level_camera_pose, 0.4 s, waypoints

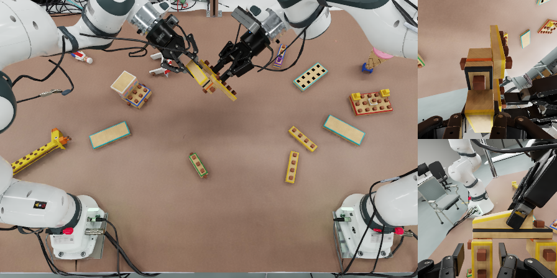R 24 701 479, -74 43 -52, -40 34 85, 50. L -52 707 501, 70 52 -50, 72 -49 50, 32. Camera 1038, -1 94 35, 100 1 0
R506675370426543448460534585050 L487677375570552450572451550032

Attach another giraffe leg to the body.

R506675369426542447459535584050 L488675376570552451571451550000
